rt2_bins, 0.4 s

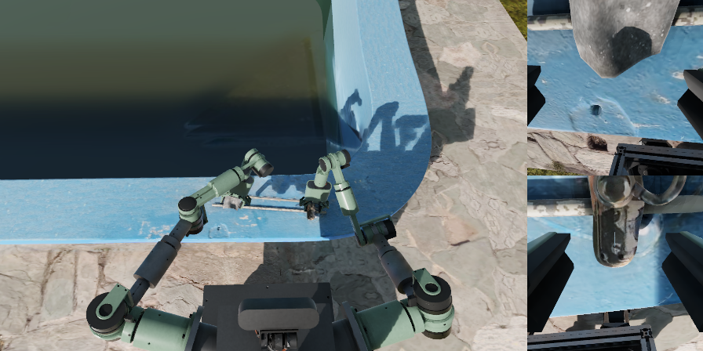R 498 -214 66, -10 0 -100, -12 -99 1, 52. L 528 150 73, -16 30 -94, -23 -94 -26, 74. Camera -86 40 1388, 50 -3 -87, -3 -100 1

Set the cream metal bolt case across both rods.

0 128 129 141 128 128 128 72 128 128 140 128 128 128 1
